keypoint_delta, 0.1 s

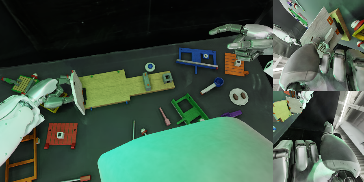R 246 486 370, -96 13 -24, 13 -56 -82, 95, tips -61 -42 198, -63 -158 198, -25 -78 97, -5 -81 91, 14 -86 82. L -232 704 317, 69 70 17, -24 0 97, 14, tips -43 83 193, -43 105 193, -27 76 99, -5 78 94, 13 84 84. Camera 799, 0 91 42, 100 0 0

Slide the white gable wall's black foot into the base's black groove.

R500500500 L499500504503500488497500515t500500500
